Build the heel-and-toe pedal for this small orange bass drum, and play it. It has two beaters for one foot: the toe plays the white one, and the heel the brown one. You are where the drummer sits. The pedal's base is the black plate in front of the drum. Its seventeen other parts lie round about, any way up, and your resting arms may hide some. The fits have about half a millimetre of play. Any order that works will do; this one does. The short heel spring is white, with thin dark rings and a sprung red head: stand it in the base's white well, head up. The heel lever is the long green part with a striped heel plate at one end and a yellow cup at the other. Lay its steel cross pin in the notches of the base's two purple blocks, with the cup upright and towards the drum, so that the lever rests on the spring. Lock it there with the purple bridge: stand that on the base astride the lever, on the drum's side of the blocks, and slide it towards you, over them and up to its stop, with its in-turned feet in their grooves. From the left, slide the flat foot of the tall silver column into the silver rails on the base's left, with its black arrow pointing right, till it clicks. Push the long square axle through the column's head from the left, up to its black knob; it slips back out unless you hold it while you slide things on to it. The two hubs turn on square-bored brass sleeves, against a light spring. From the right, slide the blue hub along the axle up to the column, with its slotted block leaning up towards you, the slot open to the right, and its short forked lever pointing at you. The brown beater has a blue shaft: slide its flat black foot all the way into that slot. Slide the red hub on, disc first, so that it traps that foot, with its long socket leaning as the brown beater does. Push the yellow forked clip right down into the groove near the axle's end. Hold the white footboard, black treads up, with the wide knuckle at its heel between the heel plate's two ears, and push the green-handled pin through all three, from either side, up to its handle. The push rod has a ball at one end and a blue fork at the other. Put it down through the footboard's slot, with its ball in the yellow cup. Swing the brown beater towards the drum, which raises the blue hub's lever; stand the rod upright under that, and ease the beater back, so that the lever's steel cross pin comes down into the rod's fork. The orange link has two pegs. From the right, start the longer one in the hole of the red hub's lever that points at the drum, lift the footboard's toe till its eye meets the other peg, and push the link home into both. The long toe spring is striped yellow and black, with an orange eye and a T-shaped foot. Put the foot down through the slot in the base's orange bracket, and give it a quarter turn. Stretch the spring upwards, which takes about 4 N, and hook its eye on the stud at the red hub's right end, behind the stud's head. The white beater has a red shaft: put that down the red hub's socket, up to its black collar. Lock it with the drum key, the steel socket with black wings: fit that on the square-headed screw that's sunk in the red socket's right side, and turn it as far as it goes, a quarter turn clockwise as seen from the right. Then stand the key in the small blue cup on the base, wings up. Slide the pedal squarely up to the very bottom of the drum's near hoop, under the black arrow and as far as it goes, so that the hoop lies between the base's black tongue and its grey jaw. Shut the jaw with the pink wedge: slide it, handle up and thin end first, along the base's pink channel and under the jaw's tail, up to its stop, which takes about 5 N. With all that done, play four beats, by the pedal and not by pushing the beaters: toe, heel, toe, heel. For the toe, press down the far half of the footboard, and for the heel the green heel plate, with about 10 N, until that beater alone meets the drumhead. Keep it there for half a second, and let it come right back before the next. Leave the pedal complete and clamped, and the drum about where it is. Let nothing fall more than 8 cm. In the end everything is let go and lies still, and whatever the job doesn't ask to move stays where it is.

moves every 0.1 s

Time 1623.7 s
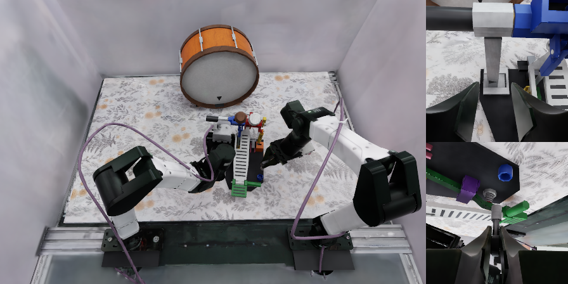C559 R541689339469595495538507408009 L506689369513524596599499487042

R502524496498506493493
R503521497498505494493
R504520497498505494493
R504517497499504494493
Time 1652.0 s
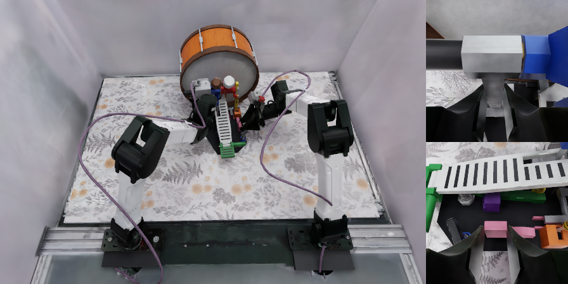C559 R523701389404528490490501600027 L485692414488530595599502512019

R488502500 L492499508502497501490
R488502498 L492499508502497501490
R488501497 L491499508503497501490
R488501497 L491499509503496501490
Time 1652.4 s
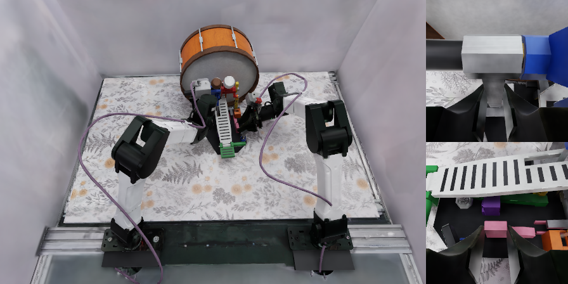C559 R520702389404528490490501600027 L485692414488531595599502512019

R490499498 L491499509503496501490
R493498499 L491499508503496501490
R495497499 L491499508503496501490
R496497499 L491499509503496501490
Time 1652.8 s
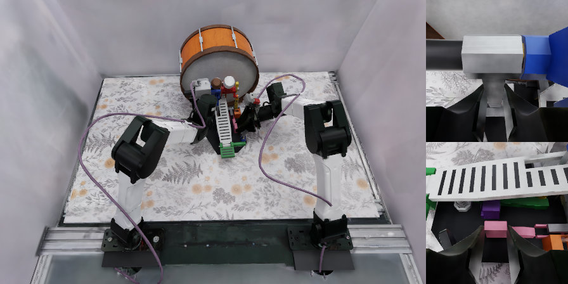C559 R519703389404528491490500600027 L485692414488531594599502512019

R497497498 L491499508503496501490
R497497498 L491499509503496501490
R497497498 L491499508503496501490
R497498499 L491499508503496501490
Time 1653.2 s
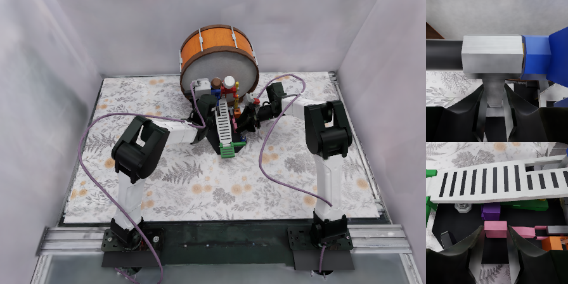C559 R519702389404528491490499600027 L485692414488531594599502512019

R498500499 L491499509503496501490
L491499509503496501490
R501502500 L491499509503496501490
L491499508503496501490
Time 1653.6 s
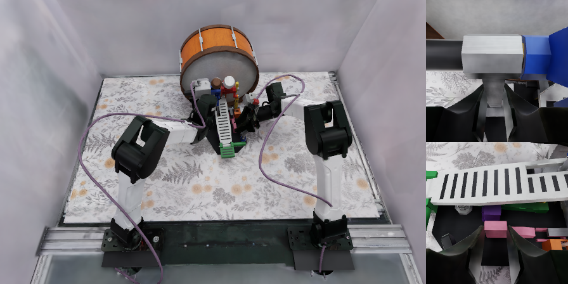C559 R518702389404528491490499599027 L485692414488531594599502512019

L491499509503496501490
L491499508503496501490
R501502501 L493499507502497501490
R502504501499500500490 L494499506
R502505503498501501490 L496498505502498500490
R502507505 L497498504501499500490
R502507506 L497498504
R502507506 L497498504
R501507506 L497498504
R501507506 L497498504
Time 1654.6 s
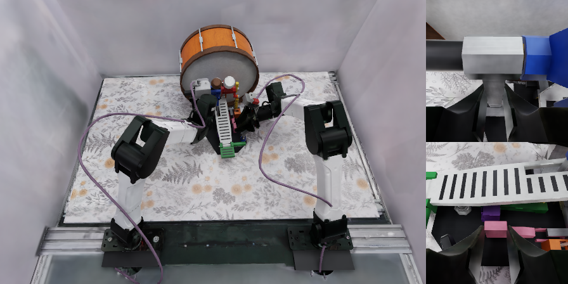C559 R518702389404528491490499600027 L485692414489531594599501512019

R501507505 L497498504
R501508505 L497498504
R501509504 L497498504
R501509503 L497498504
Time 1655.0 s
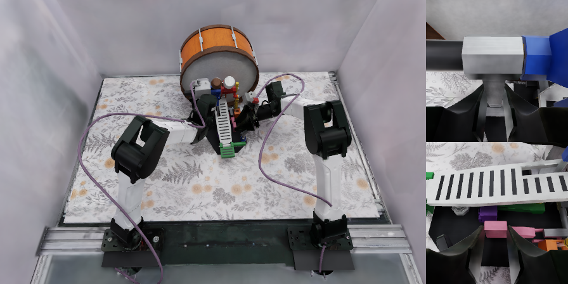C559 R518702390404527491490498600027 L485692414489531594599501512019

R501508501 L497498504
R501504500 L497498504
L497498504
R500497500 L497498504
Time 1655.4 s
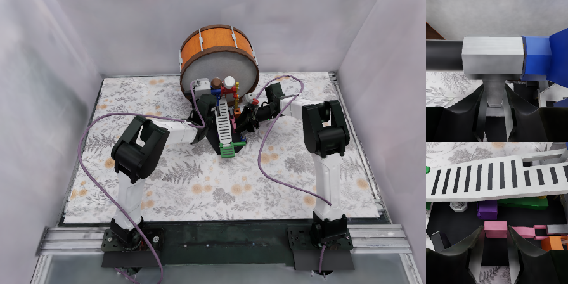C559 R518704390404527491491500600027 L485692414489531594599501512019

R499497500 L497498504
R499497500 L497498504
R499498500 L497498504
R499498500 L497498504
R499498499 L497498504
R499498499 L497498504
L497498504
L497498504
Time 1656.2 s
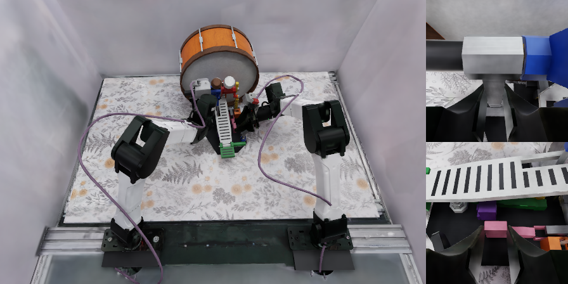C559 R518704390404527491491500600027 L485692414489531594599501511019

L496498504
R499500500 L497498504
L497498504
R499500502 L497498504
R499500503 L497498504
R499500504 L497498504
R499500505 L497498504
R500502505 L497498504
R500504505 L497498504
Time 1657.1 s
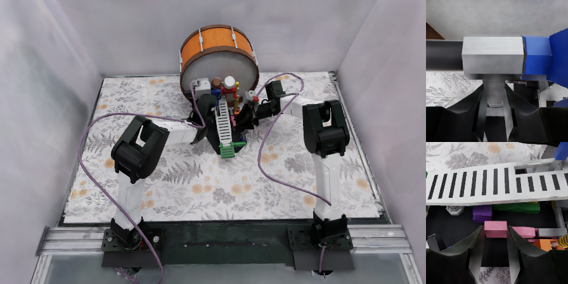C559 R518702392404526492491498600027 L485692414489531594599501511019

R500507504 L497498504
R500508502497500499490 L497498504
R500508502497500499490 L497498504
R500507503 L497498504
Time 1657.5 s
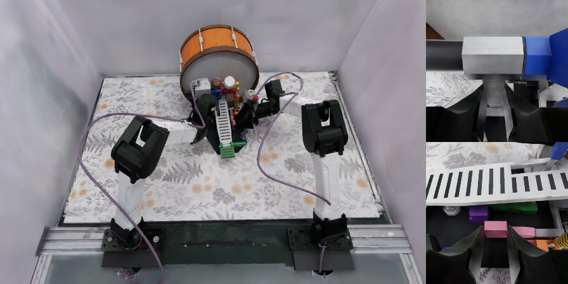C559 R517702393404526491490498600027 L485692414489531594599501511019

R500506505 L497498504
R500506506 L497498504
R501506505 L497498504
R501506505 L497498504
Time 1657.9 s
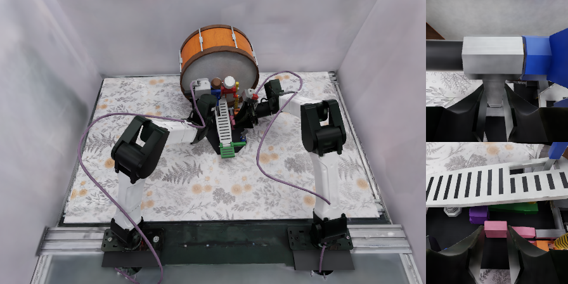C559 R517702393404525490490502599027 L485692414489531594599501511019

R501506505 L497498504
R501506505 L497498504
R501506505 L497498504
R501506505 L497498504
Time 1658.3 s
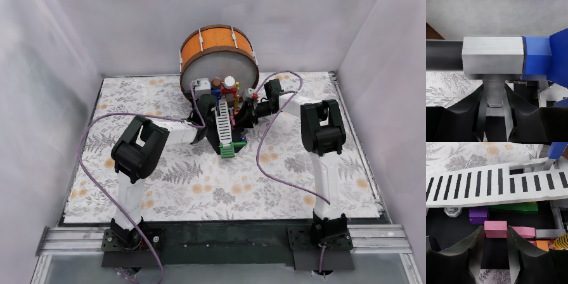C559 R517702393404525490490503599027 L485692414489531594599501511019

R500500500500500500490 L497498504
L497498504
L497498504
L497498504
R501501499 L497498504
R502501498 L497498504
R503501497 L497498504
R504502497 L497498504
R503503496 L497498504
R503503497 L497498504
R504504497 L497498504
R504505497 L497498504
R503506496 L497498504
R504507497 L497498504
R504507497 L497498504
R503507497 L497498504
R503507496 L497498504
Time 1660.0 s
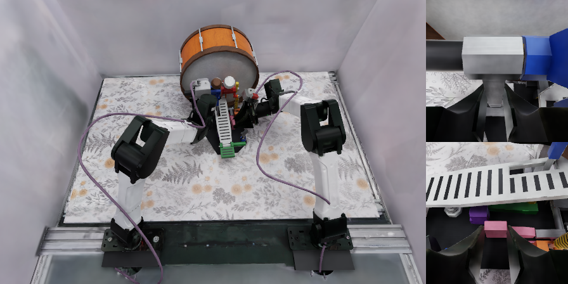C559 R517702393404524489490502599027 L485692414489531594599501511019

R504507497 L497498504
R503507497 L497498504
R503506497 L497498504
R502505497498501498490 L497498504
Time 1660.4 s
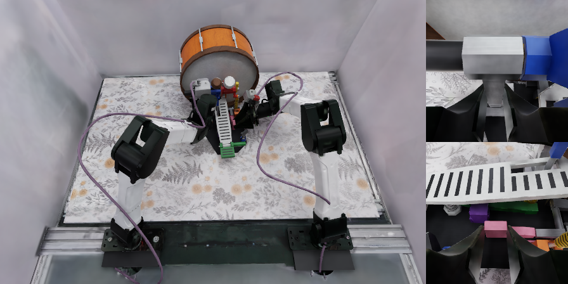C559 R517703393403523489489500599027 L485692414489531594599501511019

R502505497497501498490 L497498504
R502505497497501498490 L497498504
R502504498497501497490 L497498504
R501504497497501497490 L497498504
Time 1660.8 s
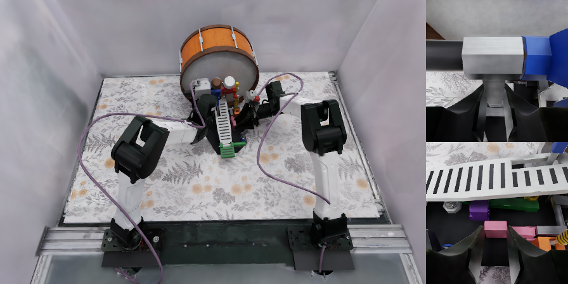C559 R518704393403524490490500599027 L485692414489531594599501511019

R500501498497500498490 L497498504
L497498504
R500498499 L497498504
R500500500500500500490 L497498504
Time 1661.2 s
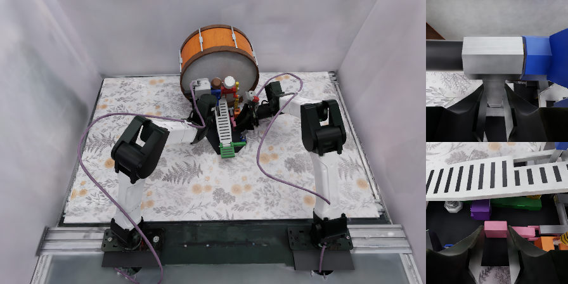C559 R518704393404525490490501599027 L485692414489531594599501511019

R500500500 L497498504
L497498504
L497498504
R500500501 L497498504
R500500502 L497498504
R500500503 L497498504
R500500504 L497498504
R499500505 L497498504
R499500506 L497498504
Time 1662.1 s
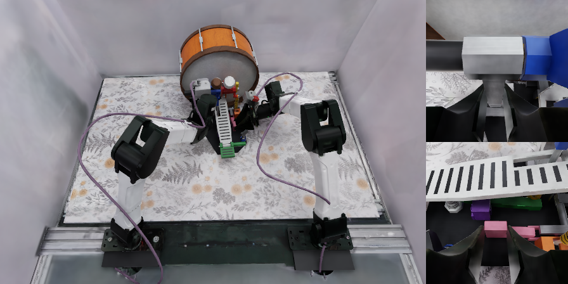C559 R518704393404525489490502599027 L485692414489531594599501511019

R499501508 L497498504
R499501509 L497498504
R499501509 L497498504
R499501509 L497498504
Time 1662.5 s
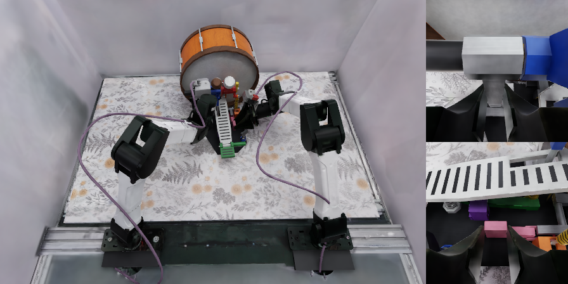C559 R518704393404525489490503599027 L485692414489531594599501511019

R499501508 L497498504
R499501507 L497498504
R500501506 L497498504
R500501505 L497498504
R500501505 L497498504
R500501505 L497498504
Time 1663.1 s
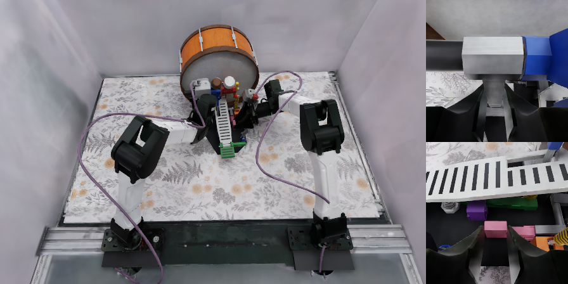C559 R518704394404526489490503599027 L485692414489531594599501511019

R500501505 L497498504
R500501503 L497498504
R500501502 L497498504
L497498504
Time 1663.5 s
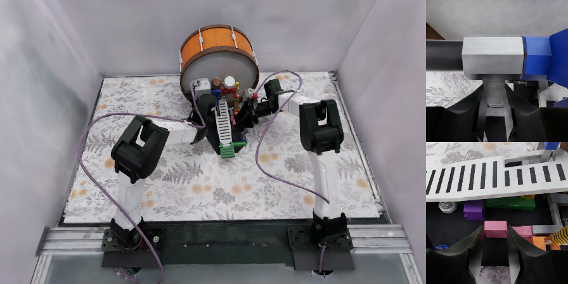C559 R518704395404526490490502599027 L485692414489531594599501511019

L497498504
L497498504
R500500500499500500490 L497498504
R500500502500501500490 L497498504
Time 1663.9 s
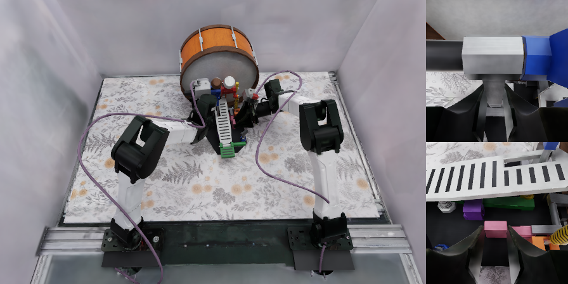C559 R518704395404525490490502599027 L485692414489531594599501511019

R500499503 L497498504
R500499504 L497498504
R500499505501501500490 L497498504
R500498506 L497498504
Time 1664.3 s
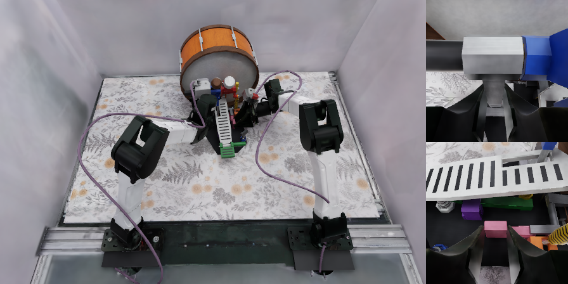C559 R518704396404525490490501599027 L485692414489531594599501511019

R500498508501502501490 L497498504
R500498509502502500490 L497498504
R500498509502502500490 L497498504
R500497509503502500490 L497498504
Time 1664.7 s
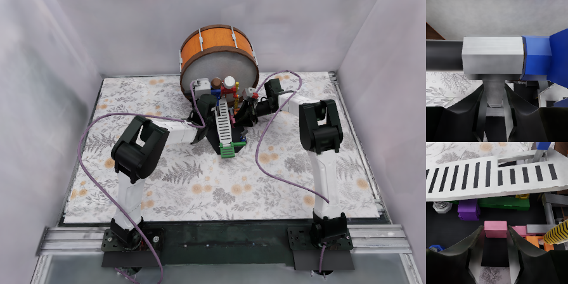C559 R517704397403524491491501600027 L485692414489531594599501511019

R501497510504502500490 L497498504
R501497511504502500490 L497498504
R501497512505501500490 L497498504
R501497514506501500490 L497498504
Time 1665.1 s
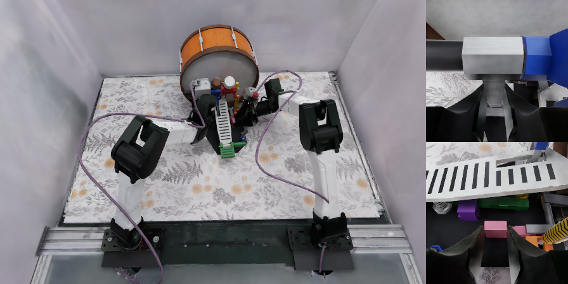C559 R517704397403523491491502600027 L485692414489531594599501511019

R501497515507502499490 L497498504
R501497515507502498490 L497498504
R501497516508502498490 L497498504
R502497518509502498490 L497498504
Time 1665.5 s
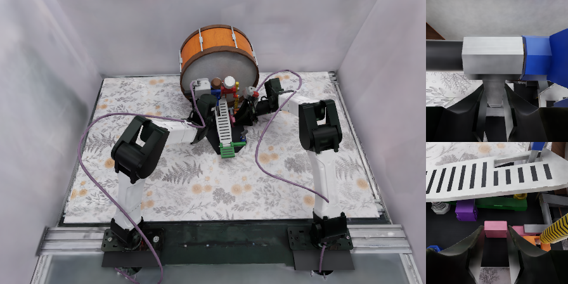C559 R517704398403522490491502600027 L485692414489531594599501511019

R502496519509502498490 L497498504
R502496519510502498490 L497498504
R502495518509502498490 L497498504
R502495518510502498490 L497498504
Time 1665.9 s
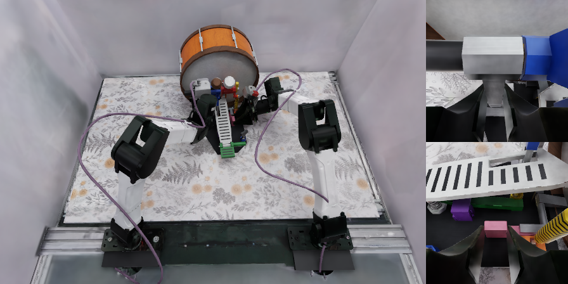C559 R517704399403523491491502600027 L485692414489531594599501511018

R502495520510502498490 L497498504
R502495520511502498490 L497498504
R502495521512502498490 L497498504
R502495520512502498490 L497498504
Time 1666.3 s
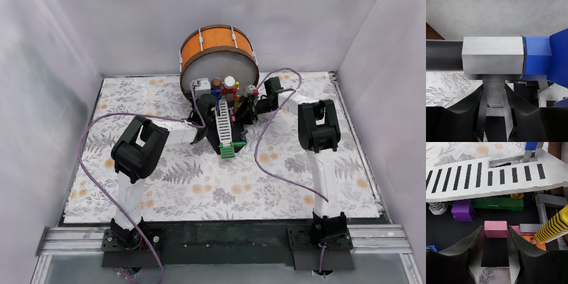C559 R517704399403522490491504599027 L485692414489531594599501511018

R502495520513502498490 L497498504
R502495520513502498490 L497498504
R502495520513502498490 L497498504
R502495520513502498490 L497498504
R502495520513502498490 L497498504
R502495520513502498490 L497498504
R502495520513502498490 L497498504
R501496517511502498490 L497498504
R501497513509502498490 L497498504
R501498511507501499490 L497498504
R501499508505501499490 L497498504
R501500505503501499490 L497498504
R501501502501501499490 L497498504
R501501502 L497498504
R501501502501501499514 L497498504
R501501503501501499510 L497498504
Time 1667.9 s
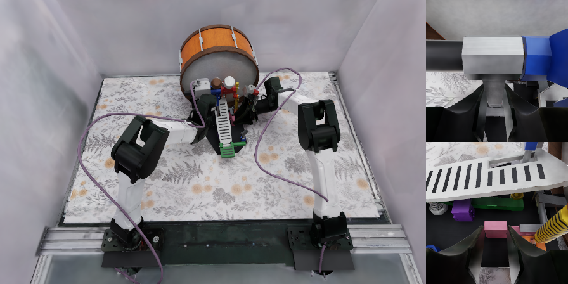C559 R518704399403522490491506599031 L485692414489531594599501511018

R501501503502500499509 L497498504
R500500506505500499500 L497498504
R499499506506500499500 L497498504
R498499506506500499500 L497498504
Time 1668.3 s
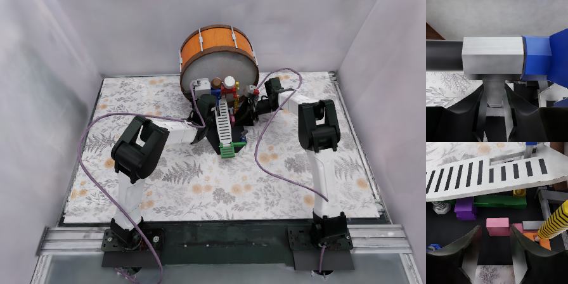C559 R518704399403522490491508599035 L485692414489531594599501511018

R498499505506500499500 L497498504
R499499506506500499500 L497498504
R499499506506500499500 L497498504
R498499505506500499500 L497498504
R499499506506500499500 L497498504
R499499505505500499500 L497498504
R499499505505500500500 L497498504
R498499505505500500500 L497498504
R503499503502500500500 L496498504
R507499501499500500500 L497498504
R514497501 L497498504
R521496502499501499500 L497498504
R520496498501501495466 L497498504
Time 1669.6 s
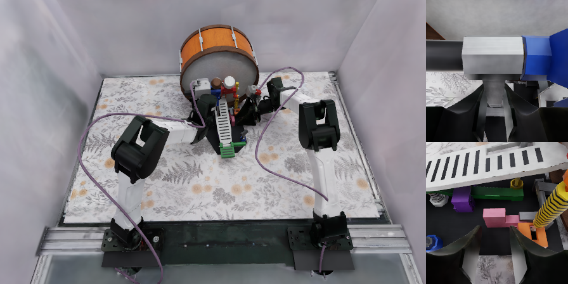C559 R522706400403524491492506599029 L485692414489531594599501511018

R514492491502500492466 L497498504
R504490482504501488478 L497498504
R498487477505503485500 L497498504
R492484475507505483500 L497498504
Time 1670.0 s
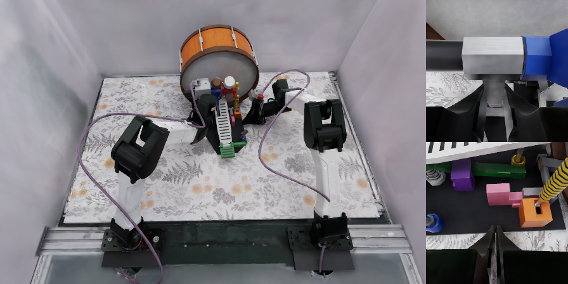C559 R527709398407536496496502600000 L485692414489531594599501511018

R486486481508508483500 L497498504
R481487489507507488500 L497498504
R481488494505507493500 L497498504
R482489498502506497500 L497498504
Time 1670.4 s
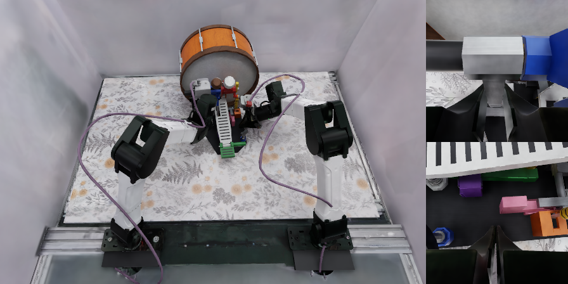C559 R523709394413549503500494600000 L485692414489531594599501511018

R485490496500505499500 L497498504
R486491493499504500500 L497498504
R488492490498503500500 L497498504
R487492487497502500500 L497498504
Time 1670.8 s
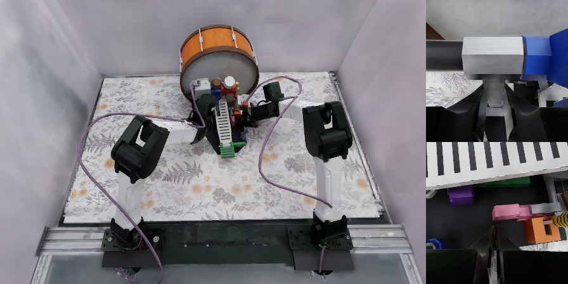C559 R521709397413549509504489599000 L485692414489531594599501511018

R487493486496502500500 L497498504
R487494485496501500500 L497498504
R489494484495501500500 L497498504
R491494484494500500500 L497498504
